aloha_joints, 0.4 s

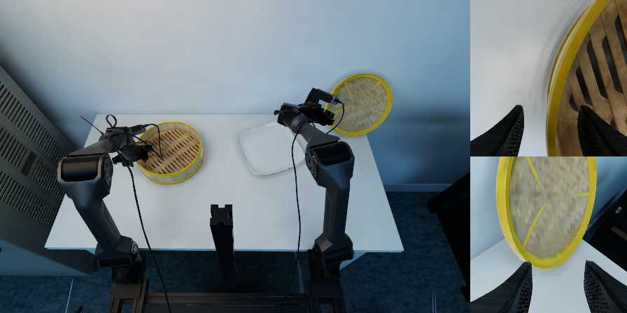R joints 14 118 -87 -70 65 93, 488 -367 173, 44 -76 -47, -77 -59 23, 41. L joints 7 106 -62 1 37 -18, 372 343 52, 21 9 -97, 39 -92 0, 42. Camera -194 -36 920, 55 1 -83, -1 -100 -1
[0.114, 1.855, -1.085, 0.019, 0.651, -0.314, 0.43, 0.239, 2.065, -1.511, -1.225, 1.130, 1.623, 0.41]

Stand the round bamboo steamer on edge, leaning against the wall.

[0.117, 1.858, -1.077, 0.017, 0.630, -0.311, 0.00, 0.239, 2.065, -1.511, -1.225, 1.130, 1.623, 0.42]
